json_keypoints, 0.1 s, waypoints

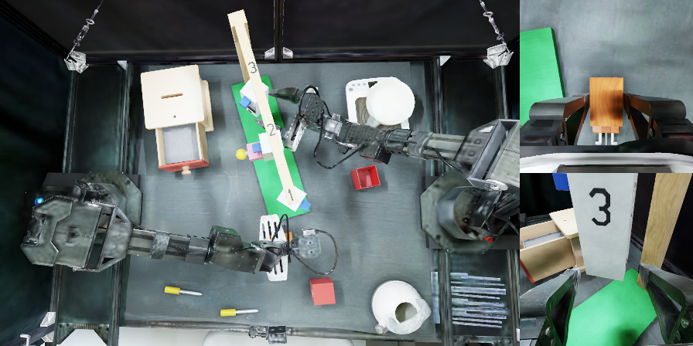R 242 31 134, 37 92 -13, 93 -37 -1, 64. L -79 -16 23, 6 -32 -95, -99 -15 -2, 35. Camera 3 2 851, 11 5 -99, 1 -100 -5
{"right": {"points": [198.6, -79.1, 150.0, 203.6, 47.0, 134.6, 281.3, 16.0, 133.8]}, "left": {"points": [-86.6, 22.7, 136.6, -106.2, -19.7, 22.6, -51.4, -11.5, 23.6]}}

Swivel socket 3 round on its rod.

{"right": {"points": [197.9, -71.2, 152.4, 202.7, 54.9, 137.4, 280.4, 24.1, 136.2]}, "left": {"points": [-88.5, 23.5, 135.9, -119.8, -20.1, 22.0, -44.5, -9.8, 22.7]}}
